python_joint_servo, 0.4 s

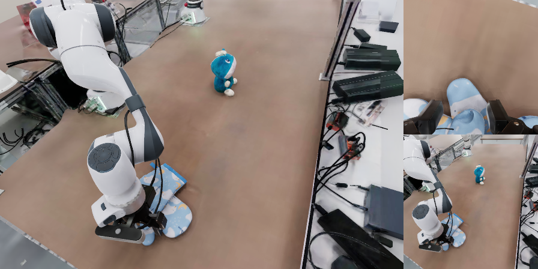R joints -29 49 -15 -86 10 138 29, 552 -493 19, 3 -11 -99, -96 -29 1, 58. Camera 878 -598 740, -34 56 -75, 90 41 -11
arm.servo_j([-0.504, 0.849, -0.257, -1.492, 0.175, 2.411, 0.500])
arm.gripper.move(0.058)

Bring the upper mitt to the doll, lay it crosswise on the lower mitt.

arm.servo_j([-0.473, 0.785, -0.261, -1.593, 0.178, 2.440, 0.518])
